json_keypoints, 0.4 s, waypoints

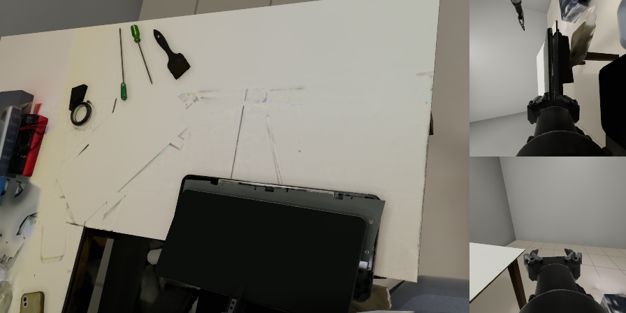R 542 -201 133, 96 16 -23, 16 -99 0, 90. L 106 373 61, 94 -12 -32, -31 4 -95, 17. Camera 129 -18 884, 25 45 -85, 10 -89 -45
{"right": {"points": [426.8, -219.9, 160.7, 533.2, -146.7, 133.6, 550.9, -255.1, 133.3]}, "left": {"points": [-7.3, 387.4, 99.4, 99.8, 373.9, 43.9, 111.4, 372.4, 78.9]}}

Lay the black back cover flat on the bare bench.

{"left": {"points": [10.2, 385.2, 146.3, 120.3, 371.2, 99.7, 126.5, 370.5, 118.8]}}
